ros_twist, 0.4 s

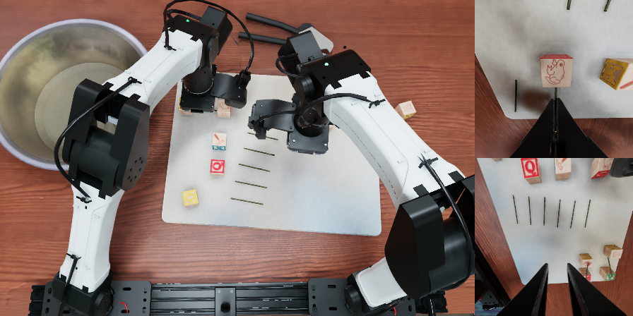R 288 -137 130, 2 1 -100, 99 -13 1, 26. L 406 62 33, -2 2 -100, -100 8 2, 4. Camera 16 -7 856, 31 -1 -95, -1 -100 1

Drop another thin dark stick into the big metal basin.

right_twist: {linear: {x: 0.041, y: -0.061, z: -0.019}, angular: {x: -0.03, y: 0.05, z: -0.01}}
right_gripper: {position: 0.027}
left_twist: {linear: {x: 0.003, y: 0.012, z: 0.127}, angular: {x: -0.01, y: -0.05, z: 0.07}}
left_gripper: {position: 0.002}
